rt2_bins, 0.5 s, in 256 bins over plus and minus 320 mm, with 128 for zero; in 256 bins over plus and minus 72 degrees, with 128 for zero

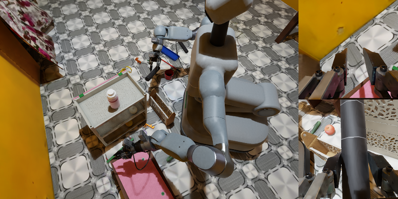R 325 -113 353, 2 78 -63, 95 -21 -22, 38. L 443 545 353, 82 39 -41, 17 -86 -49, 23. Camera 208 707 1366, 9 -49 -87, -98 -18 0

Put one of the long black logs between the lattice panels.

0 108 157 146 141 128 150 255 128 128 128 128 128 128 194
